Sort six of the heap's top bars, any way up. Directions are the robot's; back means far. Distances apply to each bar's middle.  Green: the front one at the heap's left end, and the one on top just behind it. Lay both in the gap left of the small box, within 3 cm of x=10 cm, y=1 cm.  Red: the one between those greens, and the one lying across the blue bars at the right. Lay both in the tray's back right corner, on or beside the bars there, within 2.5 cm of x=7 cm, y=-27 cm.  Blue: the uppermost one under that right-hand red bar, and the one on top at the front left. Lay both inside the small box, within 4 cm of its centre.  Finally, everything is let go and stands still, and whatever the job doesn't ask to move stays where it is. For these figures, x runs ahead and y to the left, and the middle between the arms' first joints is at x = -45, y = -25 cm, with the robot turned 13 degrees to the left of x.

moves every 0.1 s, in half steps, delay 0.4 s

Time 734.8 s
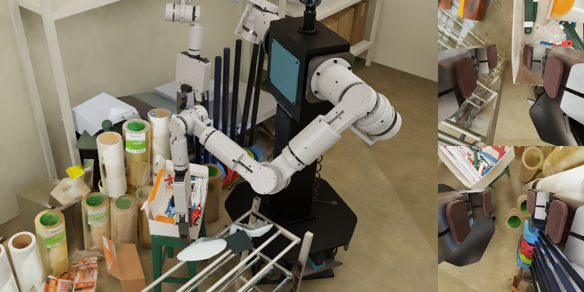C535 R472779697491599490429500570070e468655786 L475829580504600491507508599053e540744554

hold
L498502499500500500505
L497504497500500500505
L497504497
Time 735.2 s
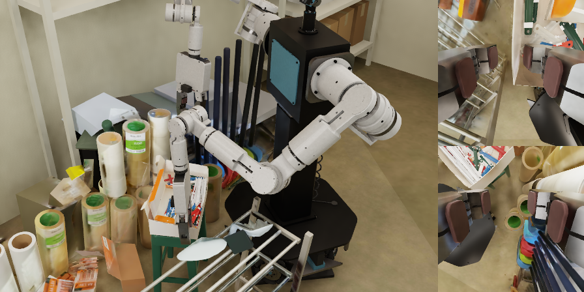C535 R472779697491599490429500570071e468655786 L474830580504600491507508599051e540744554

hold
L500502500500502500508
L500504500
L498504499
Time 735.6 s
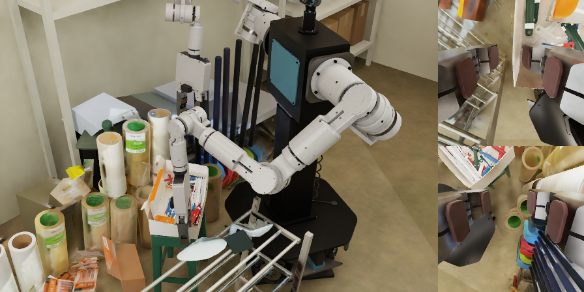C535 R472779697491599490429500570070e468655786 L474831579504600492507508599049e540744554

L500504500
L500504500500500500505
hold
L500504500
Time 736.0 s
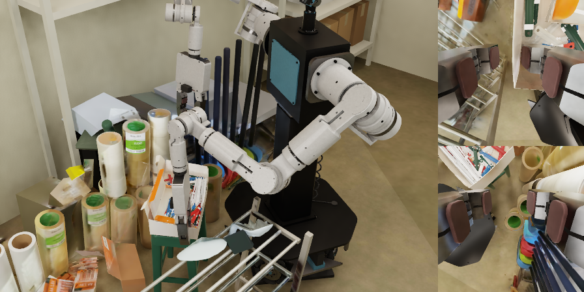C535 R472779697491599490429500570070e468655786 L474831579504600492507508599049e540744554

L500504500500500500508
L500504500
hold
L500500500
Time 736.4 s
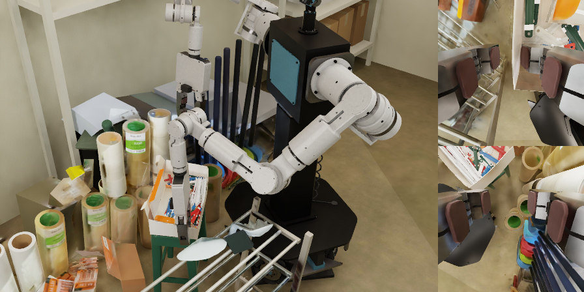C535 R472779697491599490429500570071e468655786 L474832580503600492508508599050e541745554

hold
L500498500
L502498501
L502496501
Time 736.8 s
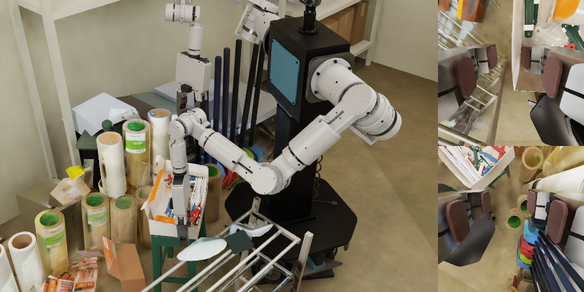C535 R472779697491599490429500570070e468655786 L474832580503600492508508599052e541745554

hold
hold
L498500499
L496500499
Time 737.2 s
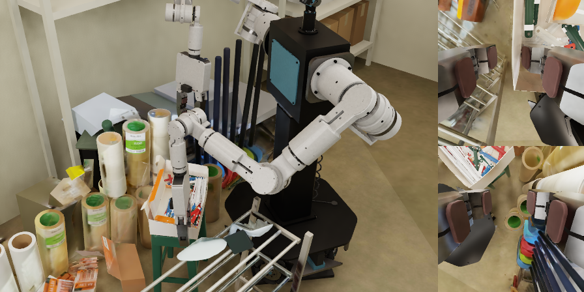C535 R472779697491599490429500570070e468655786 L474832580503600492508508599052e541745554

L494498500
L494498500
L496498501
L500500500
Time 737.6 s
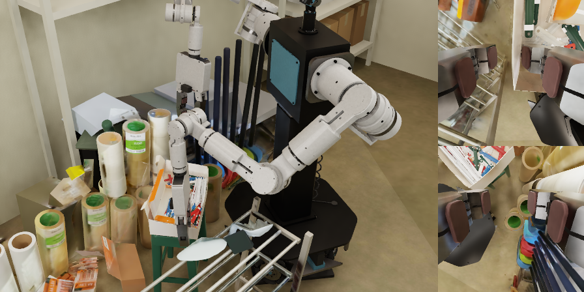C535 R472779697491599490429500570071e468655786 L474832579503600492508508599052e541745554

hold
hold
hold
hold
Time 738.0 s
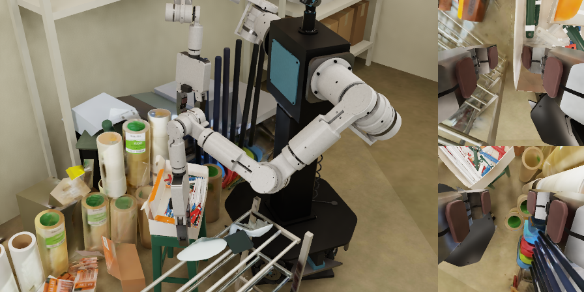C535 R472779697491599490429500570070e468655786 L473832579504600491508508599052e540744555

hold
hold
hold
hold
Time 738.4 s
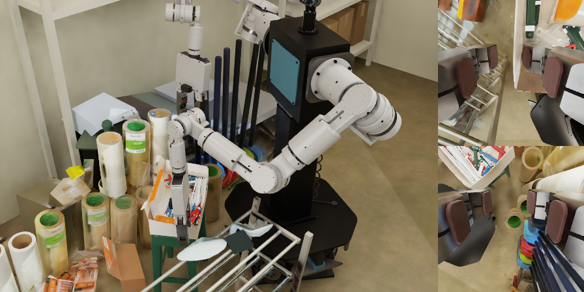C535 R472779697491599490429500570070e468655786 L473832579504600491508508599052e540744555

hold
hold
hold
hold
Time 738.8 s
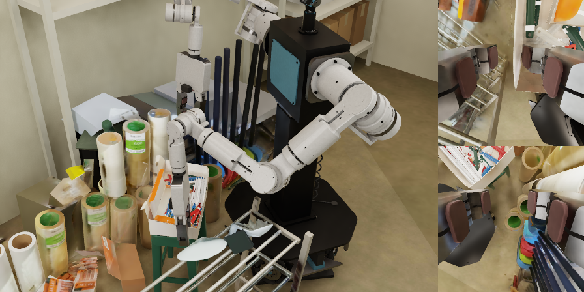C535 R472779697491599490429500570071e468655786 L473832579504600491508508599052e540744555

hold
hold
hold
hold
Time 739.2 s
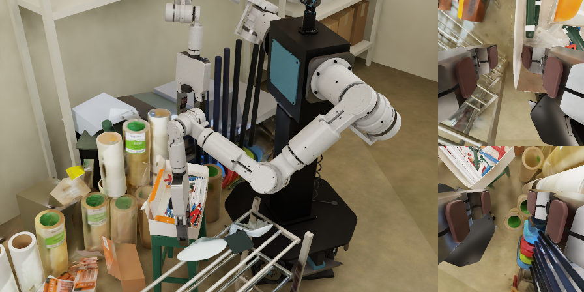C535 R472779697491599490429500570070e468655786 L473832579504600491508508599052e540744555

hold
hold
hold
hold
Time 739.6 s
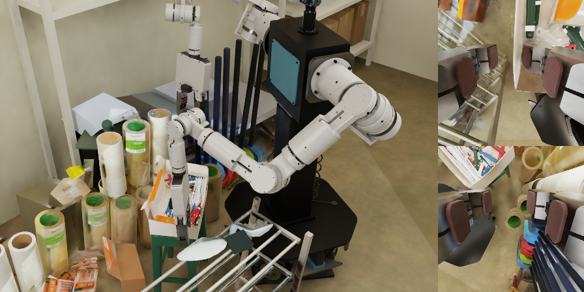C535 R472779697491599490429500570070e468655786 L473832579504600491508508599052e540744555

hold
hold
hold
hold
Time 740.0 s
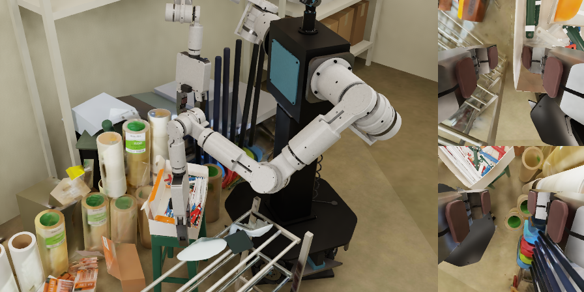C535 R472779697491599490429500570071e468655786 L473832579504600491508508599052e540744555

hold
hold
hold
hold
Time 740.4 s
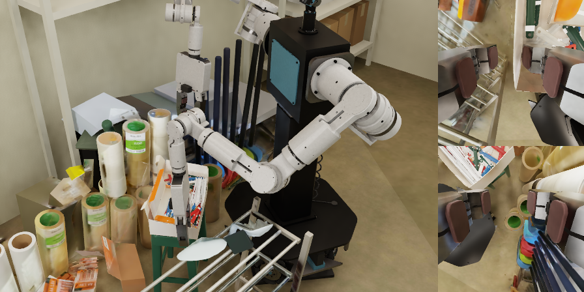C535 R472779697491599490429500570070e468655786 L473832579504600491508508599052e540744555

hold
hold
hold
hold
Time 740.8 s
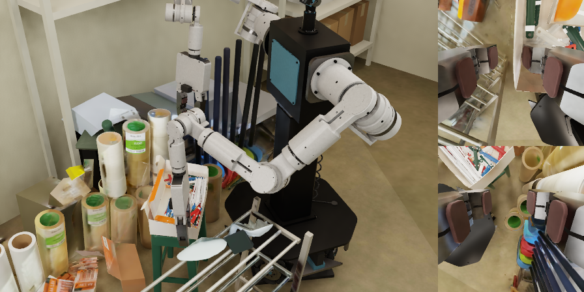C535 R472779697491599490429500570070e468655786 L473832579504600491508508599052e540744555

hold
hold
hold
hold
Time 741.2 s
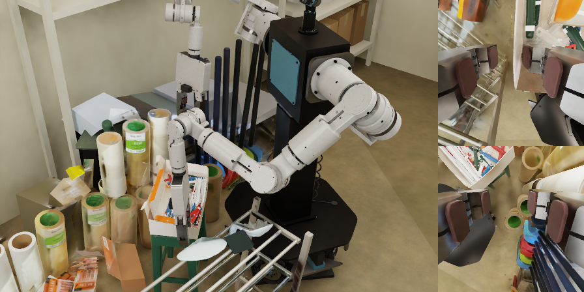C535 R472779697491599490429500570071e468655786 L473832579504600491508508599052e540744555

hold
hold
hold
hold
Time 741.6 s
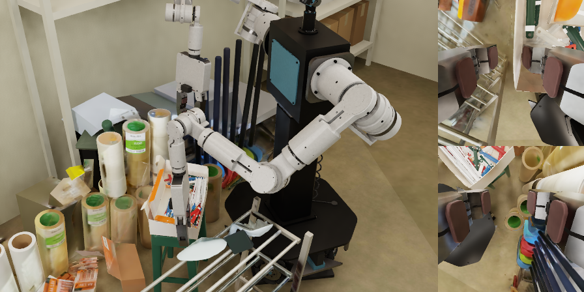C535 R472779697491599490429500570070e468655786 L473832579504600491508508599052e540744555

hold
hold
hold
hold
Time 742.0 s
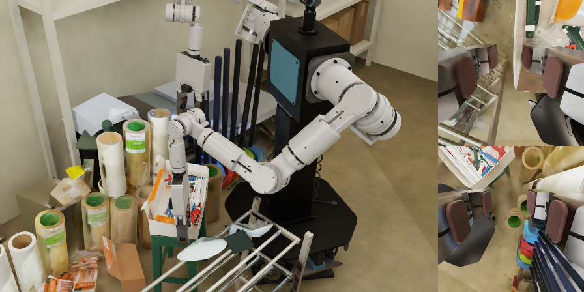C535 R472779697491599490429500570070e468655786 L473832579504600491508508599052e540744555

hold
hold
hold
L498500499
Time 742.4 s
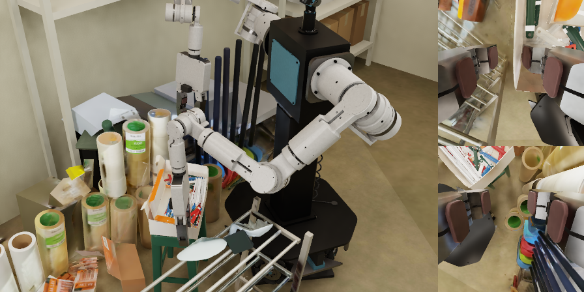C535 R472779697491599490429500570071e468655786 L473832579504600491508508599052e540744555

L496500501
L496500501
L500500500
hold
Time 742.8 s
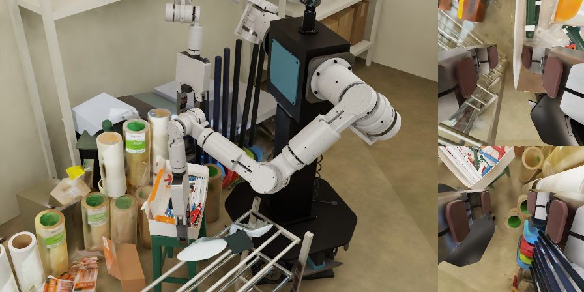C535 R472779697491599490429500570070e468655786 L473832579504600491508508599052e540744555

hold
hold
hold
hold
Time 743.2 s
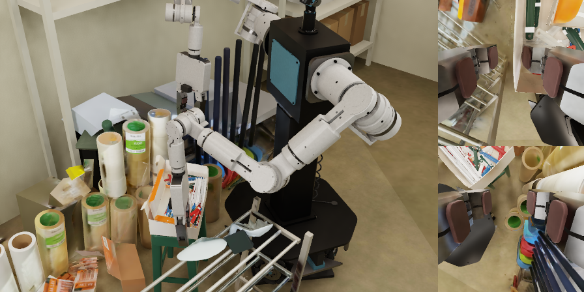C535 R472779697491599490429500570070e468655786 L473832579504600491508508599052e540744555

hold
hold
hold
hold
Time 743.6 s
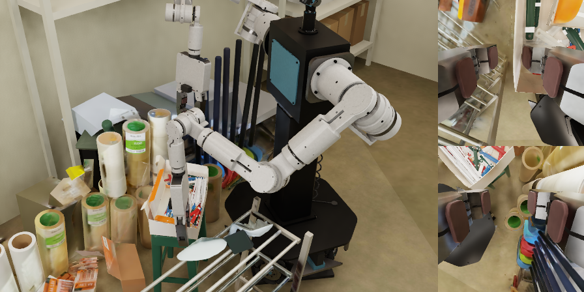C535 R472779697491599490429500570071e468655786 L473832579504600491508508599052e540744555

hold
hold
hold
hold
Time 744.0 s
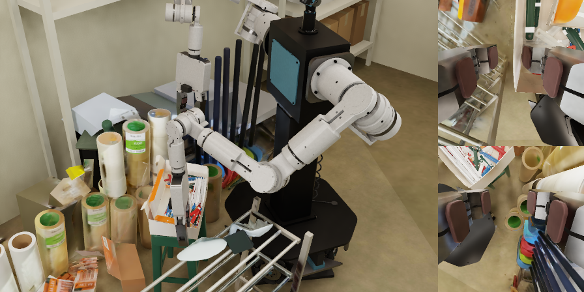C535 R472779697491599490429500570070e468655786 L473832579504600491508508599052e540744555

hold
hold
hold
hold
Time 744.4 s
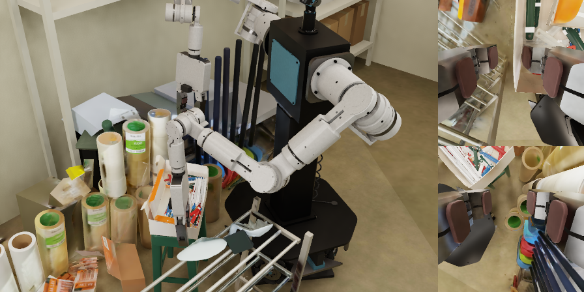C535 R472779697491599490429500570070e468655786 L473832579504600491508508599052e540744555

hold
hold
hold
hold
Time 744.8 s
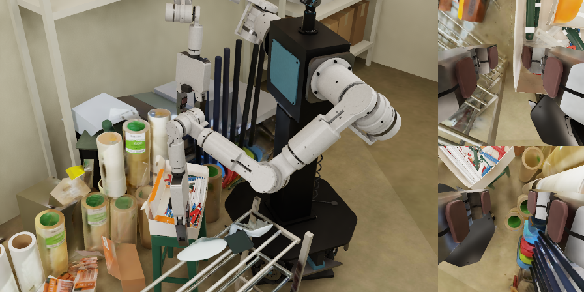C535 R472779697491599490429500570071e468655786 L473832579504600491508508599052e540744555

hold
hold
hold
hold
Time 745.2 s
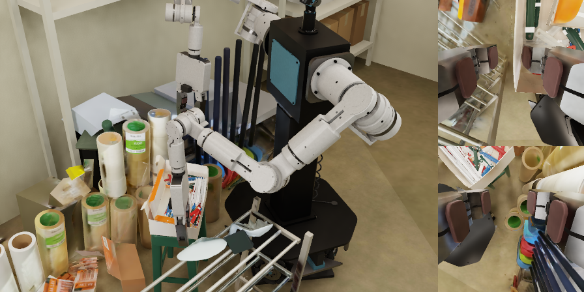C535 R472779697491599490429500570070e468655786 L473832579504600491508508599052e540744555

hold
hold
hold
hold
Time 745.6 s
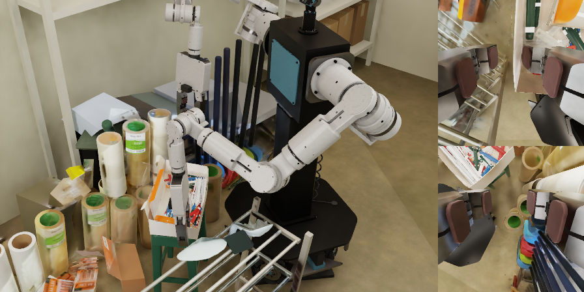C535 R472779697491599490429500570070e468655786 L473832579504600491508508599052e540744555

hold
hold
hold
hold
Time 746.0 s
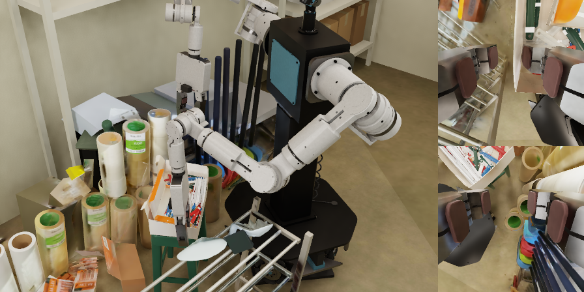C535 R472779697491599490429500570071e468655786 L473832579504600491508508599052e540744555

hold
hold
hold
hold
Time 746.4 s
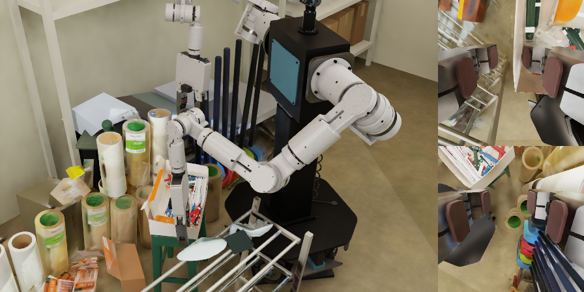C535 R472779697491599490429500570070e468655786 L473832579504600491508508599052e540744555

hold
hold
hold
hold
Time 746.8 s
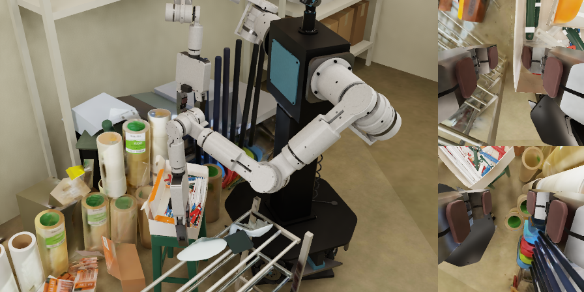C535 R472779697491599490429500570070e468655786 L473832579504600491508508599052e540744555

hold
hold
hold
hold
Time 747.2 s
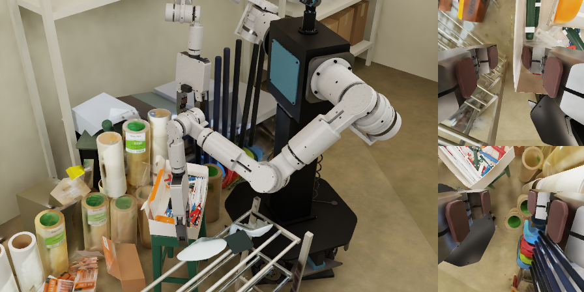C535 R472779697491599490429500570071e468655786 L473832579504600491508508599052e540744555

hold
hold
L498500499
L496498499
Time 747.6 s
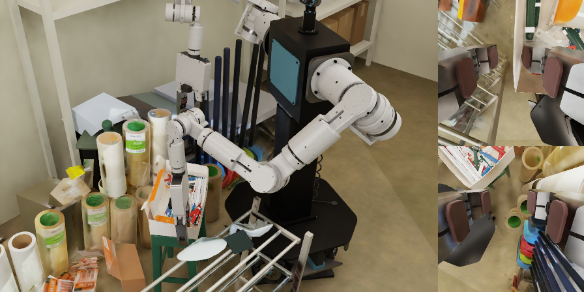C535 R472779697491599490429500570070e468655786 L473832579504600491508508599052e540744555

hold
L496498501
L495500502
L496500501
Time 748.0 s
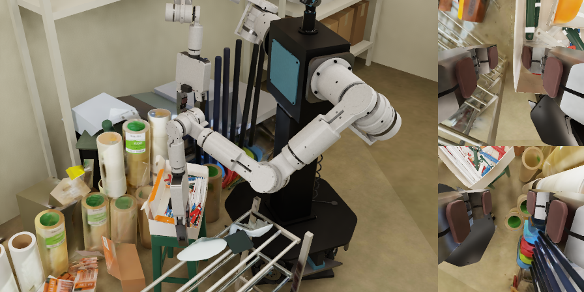C535 R472779697491599490429500570070e468655786 L473832579504600491508508599052e540743555

L496498501
L496498501
hold
L496500501
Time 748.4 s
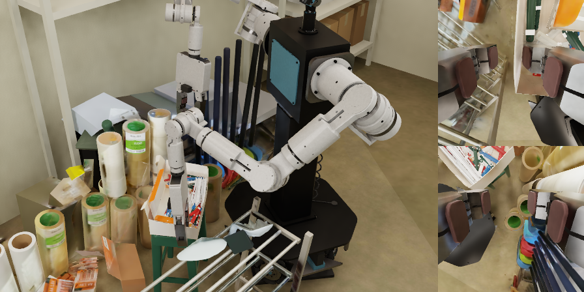C535 R472779697491599490429500570071e468655786 L472832579504600491508509599052e539743555

L496500501
L496500501
L496500501
L496500501
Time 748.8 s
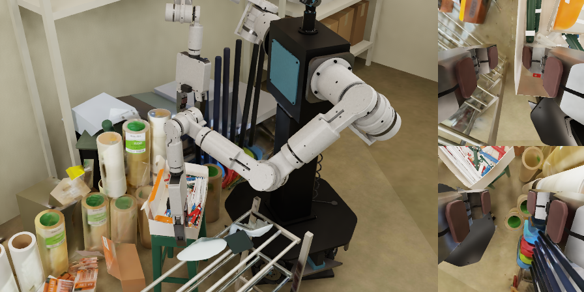C535 R472779697491599490429500570070e468655786 L471831579504600491508509599052e539742556

L496500501
L496500501e496490494
L496498501e496490494
L496498499
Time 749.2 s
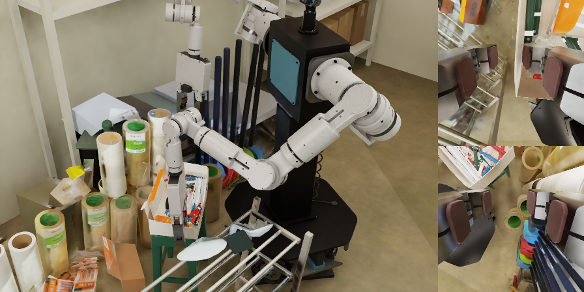C535 R472779697491599490429500570070e468655786 L470831579504600491508509599052e538741556

L496500501
L494500500
L496500501
L496498501500500500505
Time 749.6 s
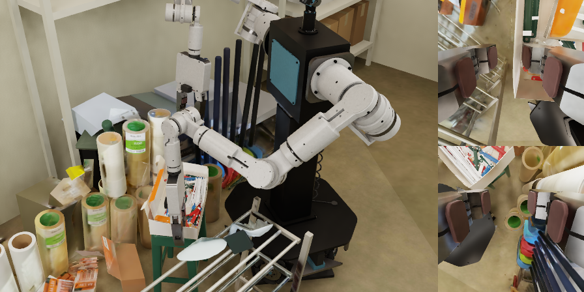C535 R472779697491599490429500570071e468655786 L469831579504600491508508599054e537740556

hold
hold
hold
hold
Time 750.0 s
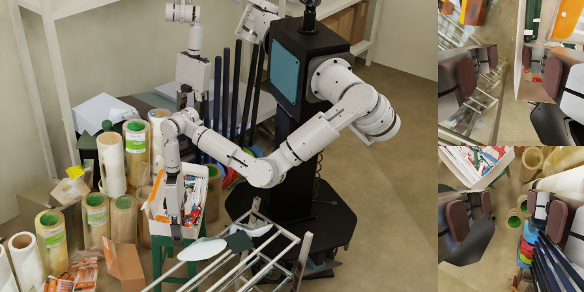C535 R472779697491599490429500570070e468655786 L468831579504600491507509599053e537739556

L500500500500500500507
hold
hold
hold
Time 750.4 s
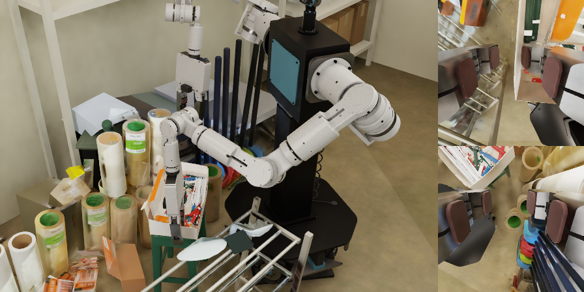C535 R472779697491599490429500570070e468655786 L468831579504600491507509599051e537739556

L500502500500500500507
hold
hold
hold
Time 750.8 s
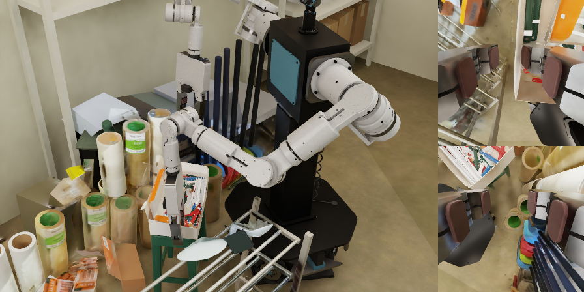C535 R472779697491599490429500570071e468655786 L468831579504600491507508599051e537739556

hold
hold
hold
L500500500500500500505
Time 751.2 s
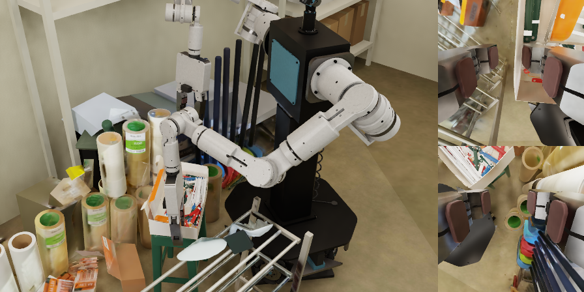C535 R472779697491599490429500570070e468655786 L468831579504600491508508599053e537739556

hold
hold
hold
L500500500500500500505
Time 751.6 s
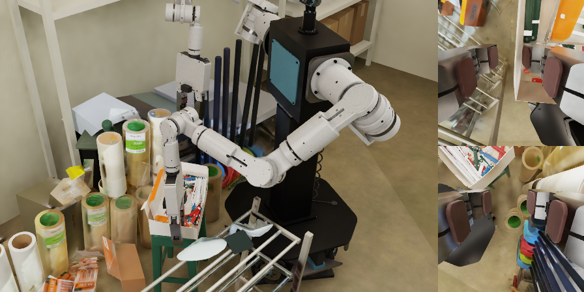C535 R472779697491599490429500570070e468655786 L468831579504600491508508599053e537739556

hold
hold
hold
L500500500500500500505
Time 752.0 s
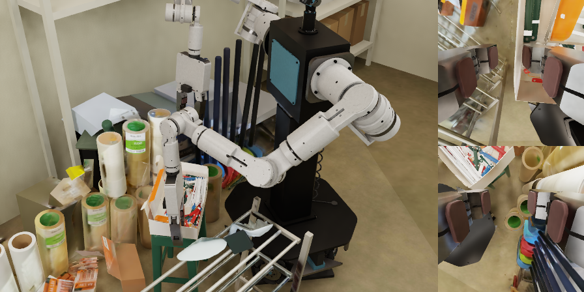C535 R472779697491599490429500570071e468655786 L468831579504600491508508599053e537739556

L500500500500500500506
L500500500
hold
L500498500500500500505
